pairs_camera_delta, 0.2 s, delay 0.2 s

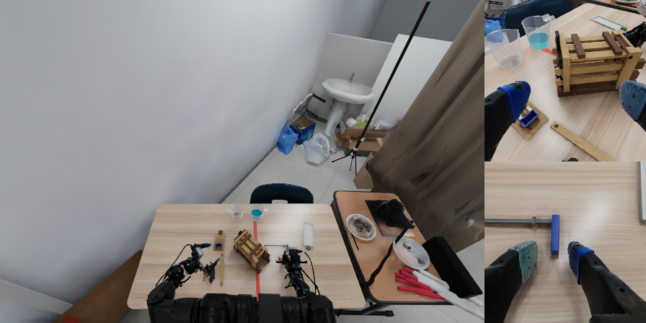R 268 517 1175, 3 -26 97, 100 0 -3, 26. L -139 448 1011, 79 -26 55, 59 58 -56, 79. Camera 1221, 1 -71 -71

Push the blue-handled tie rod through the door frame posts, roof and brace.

R: position x=+1 y=+1 z=+11 rotation rx=+0.2 ry=+0.0 rz=-0.1 grip=+1 | L: grip=+2
